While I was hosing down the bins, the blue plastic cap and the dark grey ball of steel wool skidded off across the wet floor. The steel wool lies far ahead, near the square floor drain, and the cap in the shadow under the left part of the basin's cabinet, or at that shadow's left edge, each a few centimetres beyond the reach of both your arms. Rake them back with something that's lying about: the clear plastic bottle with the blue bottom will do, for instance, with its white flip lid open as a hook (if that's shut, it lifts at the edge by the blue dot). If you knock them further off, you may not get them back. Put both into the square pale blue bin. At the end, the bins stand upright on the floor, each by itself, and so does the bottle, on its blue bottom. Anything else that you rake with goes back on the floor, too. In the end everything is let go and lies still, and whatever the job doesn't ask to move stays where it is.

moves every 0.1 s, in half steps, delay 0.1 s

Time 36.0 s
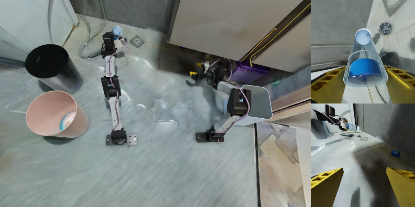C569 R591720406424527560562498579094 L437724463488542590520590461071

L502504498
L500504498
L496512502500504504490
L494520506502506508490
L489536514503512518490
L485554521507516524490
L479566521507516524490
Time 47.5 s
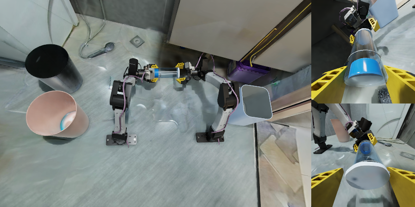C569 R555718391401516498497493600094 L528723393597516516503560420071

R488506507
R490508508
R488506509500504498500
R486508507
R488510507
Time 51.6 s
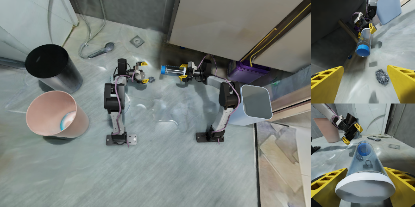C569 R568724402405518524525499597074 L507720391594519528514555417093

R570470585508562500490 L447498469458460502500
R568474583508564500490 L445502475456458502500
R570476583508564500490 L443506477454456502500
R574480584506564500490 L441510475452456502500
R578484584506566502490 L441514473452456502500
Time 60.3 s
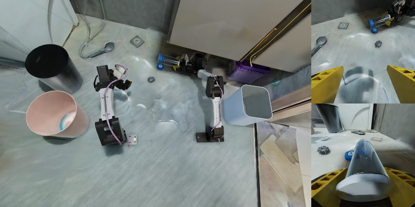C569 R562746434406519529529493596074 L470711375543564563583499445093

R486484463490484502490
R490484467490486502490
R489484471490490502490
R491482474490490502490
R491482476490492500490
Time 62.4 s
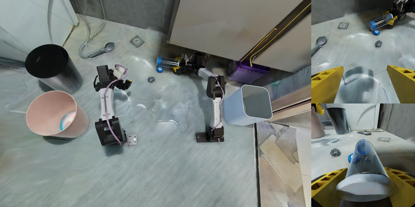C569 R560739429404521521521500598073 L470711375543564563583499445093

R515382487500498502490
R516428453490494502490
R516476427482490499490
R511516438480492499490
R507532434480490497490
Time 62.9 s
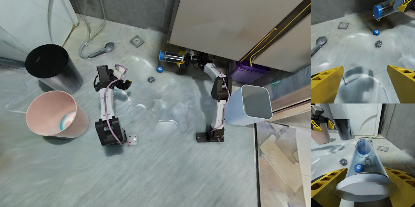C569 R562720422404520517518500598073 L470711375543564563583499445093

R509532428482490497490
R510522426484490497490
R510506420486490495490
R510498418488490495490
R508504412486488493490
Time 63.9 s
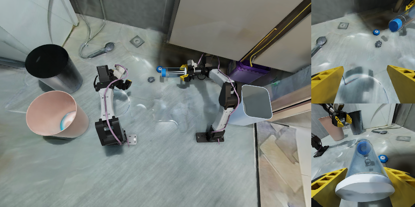C569 R566720391405531504508512599073 L470711375543564563583499445093

R504516420485494483490
R505518402481494479490
R500512426485496483490
R500510424485496481490
R502514420485498477490
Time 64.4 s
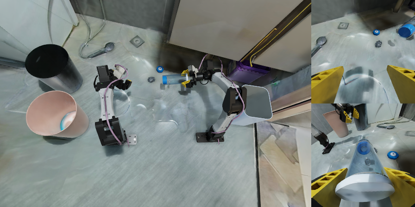C569 R567718379407538501507514599073 L470711375543564563583499445093

R505516404481498473490
R504516426483498477490
R503512428485500475490
R504516424483500471490
R505518406480502467490
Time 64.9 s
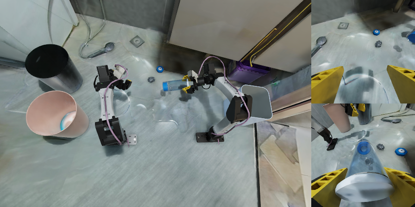C569 R567716365413549500508514599073 L470711375543564563583499445093

R504514426481502473490
R503514428479506471490
R504518424478508467490
R504520410476508461490
R503514404478510457490
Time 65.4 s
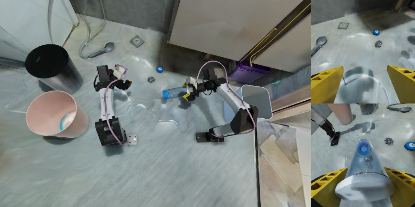C569 R565712347422563498510515598073 L470711375543564563583499445093

R505514406480512453490
R506522420480514455490
R508526422478516451490
R508528422481520445490
R509526440482518453490
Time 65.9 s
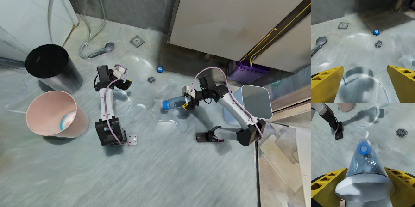C569 R562710329439579495513517598073 L470711375543564563583499445093

R505516442488520449490
R501510444493522448490
R493512436497520440490
R493516434497522436490
R497526446499526432490
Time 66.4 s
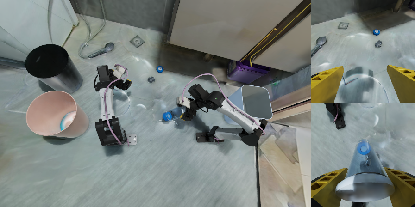C569 R558708313461592494519514597073 L470711375543564563583499445093

R496532452501526430490
R496534454505524430490
R498532458509520432490
R507528476509518446490
R515534489508516450490
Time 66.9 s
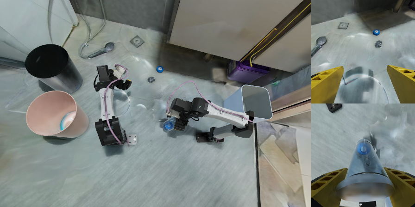C569 R552711301488599495525508596073 L470711375543564563583499445093

R518538495508512454490
R514540497508510458490
R512542499508506464490
R514538505507504470490
R516534511507504476490
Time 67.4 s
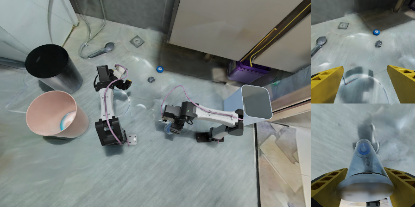C569 R552716299502600496530503595073 L470711375543564563583499445093

R516536509507502476490
R516538509505502476490
R516544509505502476490
R516546509505502478490
R516540509507502480490
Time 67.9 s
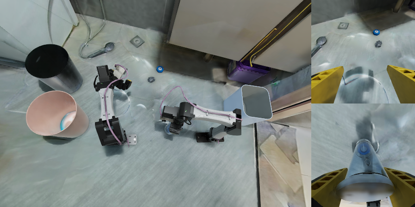C569 R552718299505600496531503595073 L470711375543564563583499445093

R514532509507502480490
R514526509507502480490
R516524509507502480490
R516524509507500480490
R516526509507500480490
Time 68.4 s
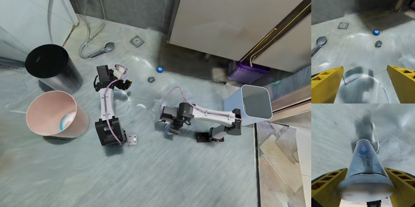C569 R552720299506600497532501595073 L470711375543564563583499445093

R516522507505500482490
R514512505503500488490
R514504503500500492490
R510500500
R506500498
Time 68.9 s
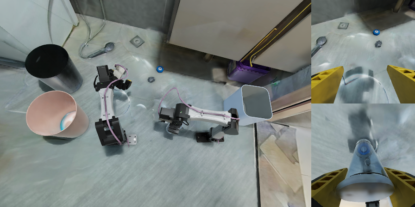C569 R553722300512599498531498595073 L470711375543564563583499445093

hold
hold
hold
hold
R500502500500500500522
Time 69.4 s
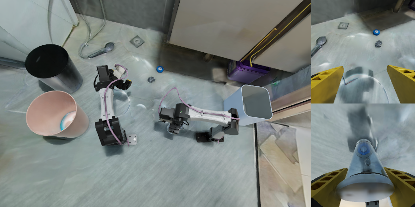C569 R553722300513599498531497595073 L470711375543564563583499445093

R500500500500500500522
R500500500500500500518
hold
hold
hold
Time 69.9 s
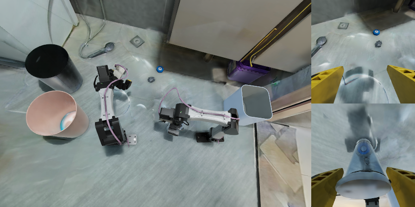C569 R553722300513599498531497595094 L470711375543564563583499445093

R498480500502500508500
R498460500503500514500
R496418502505502528500
R492378506508502542500
R480382531506506548500
R475408555500512544500
R477452553497510528500
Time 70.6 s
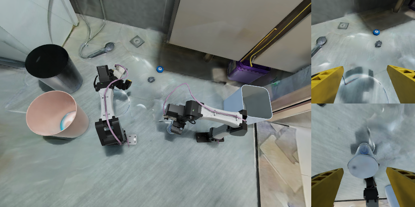C569 R552706304493600502535501594094 L470711375543564563583499445093

R467482558493508520500
R455492562493506522500
R446498574491508524500
R444502583495510526500
R442504583497508526500
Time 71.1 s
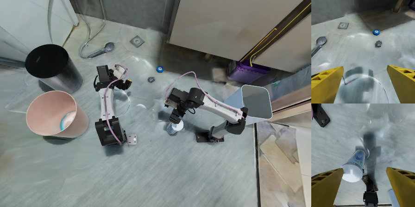C569 R548707319486599498546509588094 L470711375543564563583499445093

R440504581499506526500
R440508583501506526500
R440512583503506526500
R442514583503506524500
R442516585505506524500
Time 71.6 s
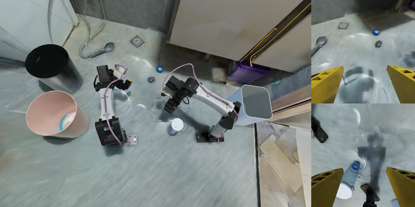C569 R543712333480598497552514584094 L470711375543564563583499445093

R442518589509506522500
R444520587509506522500
R444520589511508521500
R444520591513508521500
R443520593515508519500
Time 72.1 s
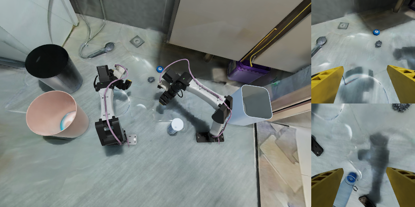C569 R536720348475597500558515580094 L470711375543564563583499445093

R445522593517508519500
R447522596519508517500
R451522598521510517500
R451520604523510515500
R451518606525512515500
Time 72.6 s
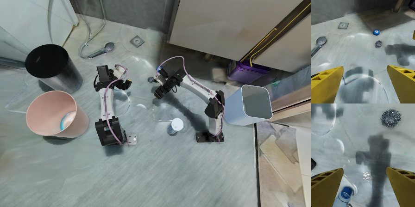C569 R529730363471595508562512577094 L470711375543564563583499445093

R451518608525512513500
R453518606527512513500
R453516606527512511500
R457512598527512511500
R466498574521510511500
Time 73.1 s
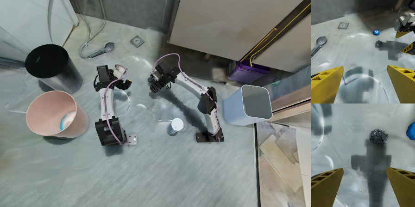C569 R523736377470594518566506575094 L470711375543564563583499445093

R473494565521510511500
R473492563519508511500
R471492567521508511500
R473496563520508509500
R479498555516508509500
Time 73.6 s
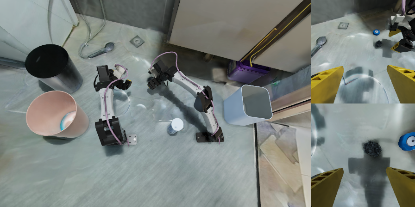C569 R520739385469592526568502573094 L470711375543564563583499445093

R482492547514506509500
R482488543514506509500
R482488543514504509500
R482490543514504509500
R482494543514504509500
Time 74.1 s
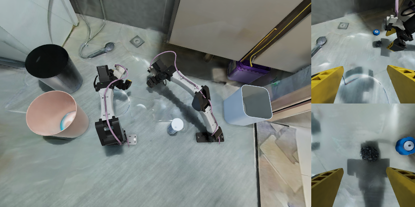C569 R519740388470591529569500572094 L470711375543564563583499445093

R484492539514504509500
R484490535514504509500
R486486531512504509500
R487484529512504509500
R487486527510504508500
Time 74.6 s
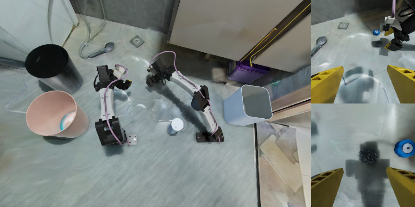C569 R518741390470590531570499571094 L470711375543564563583499445093

R487486527510502508500
R489488523508502506500
R493492518506502504500
R498496508
hold
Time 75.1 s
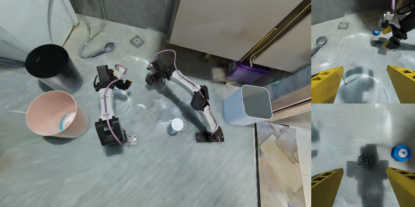C569 R517739393467588535571498570094 L470711375543564563583499445093

hold
hold
R500502496
R500502496
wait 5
R500518502
R498532508
R493548512
R491558514
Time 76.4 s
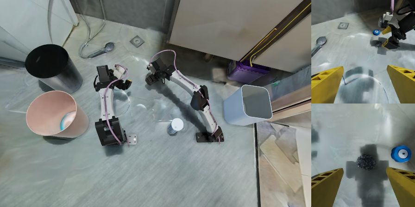C569 R516743394468588535571498570094 L470711375543564563583499445093

R493556516
R493544516
R495532514
R495526514
R495522512
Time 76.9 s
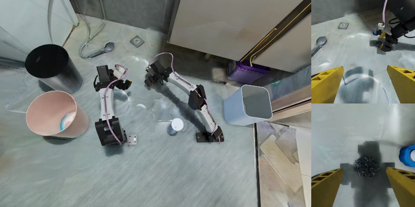C569 R515750396468588535571498570094 L470711375543564563583499445093

R496524510
R496526510
R496524510
R498518508
R498510508
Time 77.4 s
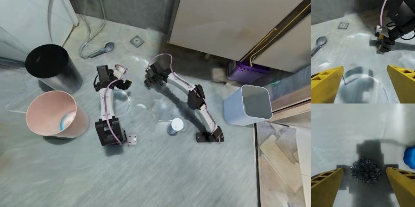C569 R515754396469589534572498570094 L470711375543564563583499445093

R498502508
R498502506
R498502506
R498502504
R500504504
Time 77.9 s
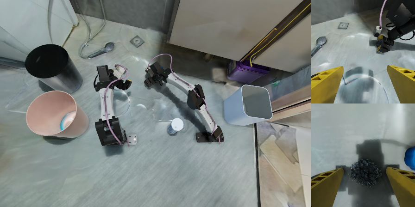C569 R515754397468588535572498570094 L470711375543564563583499445093

R500504502
R500506500
R500506498
R500506496
R502506496
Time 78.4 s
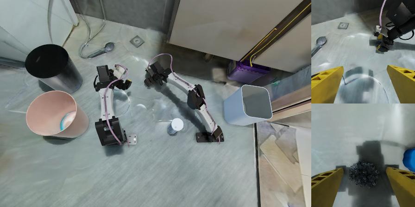C569 R515754398468588535572498570094 L470711375543564563583499445093

R500502498
hold
R498496500
R498494500
R498494500500502502460
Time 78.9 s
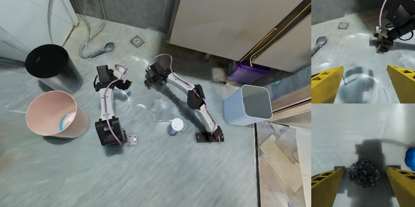C569 R515755397468588535571498570094 L470711375543564563583499445093

R498496500500502502460
R498496500500502502460
R498496500500502502470
R498496500500502500478
R498496500500502500480
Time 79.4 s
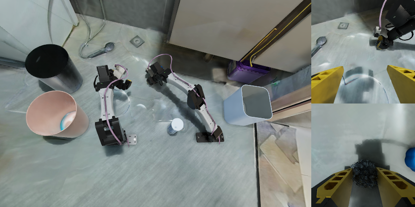C569 R515755397468588535571498570046 L470711375543564563583499445093

R500496502500502500480
R500496502500502500480
R500480502
R500466500
R512442495
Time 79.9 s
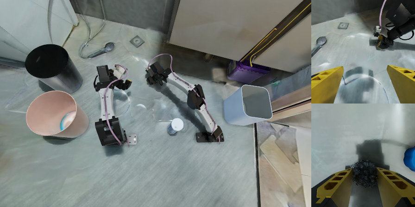C569 R515752398468588536572498569046 L470711375543564563583499445093

R527426487500502498490
R551424476500506496490
R567406471504508498490
R561406479508510502490
R561410487512512505490
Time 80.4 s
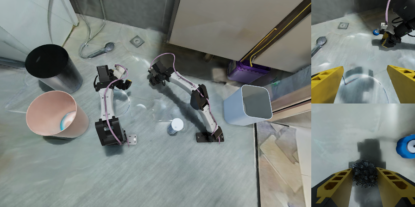C569 R524744392472590533574498567046 L470711375543564563583499445093

R563424487512512505490
R569440481510512500490
R573436481510512500490
R573428483512512501490
R577426480512512501490
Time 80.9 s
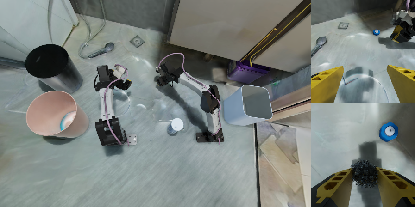C569 R536738387476591535578496563046 L470711375543564563583499445093

R555438487512510503490
R557442485512510501490
R563446481510510500490
R577446472508512498490
R563446481508510498490
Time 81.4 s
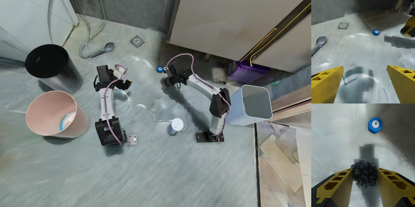C569 R548731383479590538581494558046 L470711375543564563583499445093

R565444481508510498490
R569450473506510496490
R586456462504512494490
R570458469504510496490
R569454471506510496490
